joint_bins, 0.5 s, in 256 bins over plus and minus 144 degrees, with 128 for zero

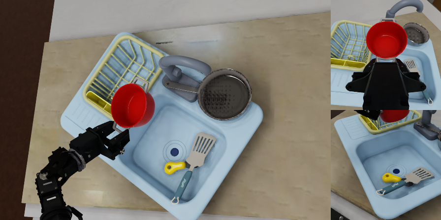R joints 41 -17 38 -55 64 85, 264 63 173, 63 -43 -65, -43 -89 16, 39. Camera 150 -249 799, 24 32 -92, 8 -95 -31

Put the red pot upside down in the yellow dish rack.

127 140 119 117 127 120 0
